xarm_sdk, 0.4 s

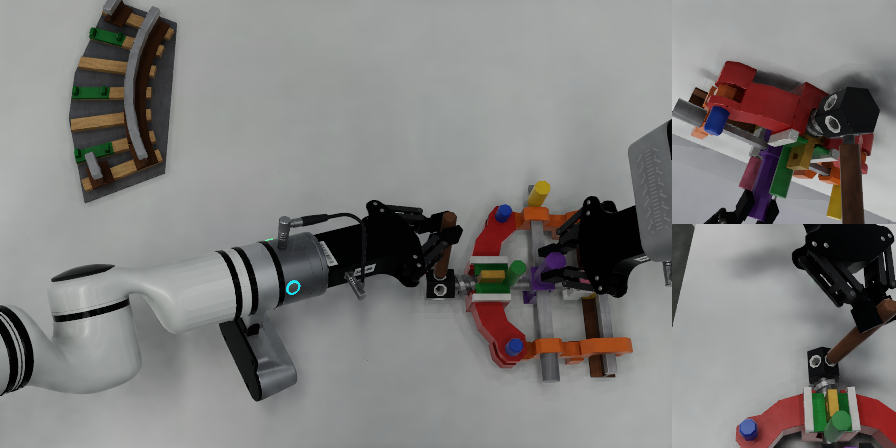R 331 -193 102, 0 52 -85, 100 1 1, 18. L 360 -89 114, 35 -88 -33, 85 45 -29, 12. Camera 110 14 790, 35 0 -93, 0 -100 0
right.set_servo_cartesian([330.7, -193.1, 101.6, 179.3, -31.5, 90.8])
right.set_gripper_position(238)
left.set_servo_cartesian([360.4, -88.8, 113.5, -139.2, 63.8, 155.5])
left.set_gripper_position(168)

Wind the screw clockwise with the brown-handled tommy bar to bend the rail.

right.set_servo_cartesian([328.3, -194.3, 99.7, 180.0, -31.0, 90.7])
right.set_gripper_position(0)
left.set_servo_cartesian([334.3, -90.5, 116.3, -164.4, 76.7, 122.4])
left.set_gripper_position(0)
